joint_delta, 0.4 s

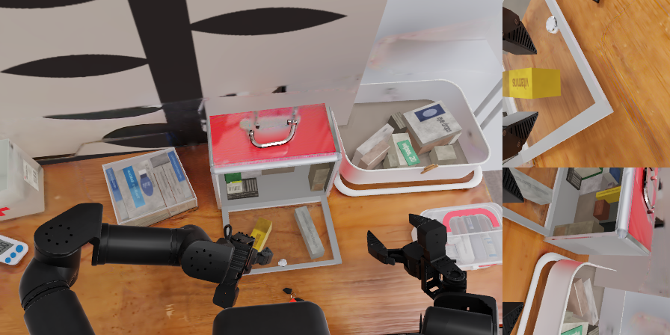R joints 28 -11 -35 -155 -6 67 43, 374 -335 203, 78 24 -58, 29 -96 0, 108. L joints -88 32 -115 -117 -55 -12 -58, 382 -7 84, 41 -28 -87, 49 87 -5, 70. Camera 20 16 1231, 46 -3 -89, -9 -100 -1

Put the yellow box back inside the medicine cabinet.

L508485498527494501511486
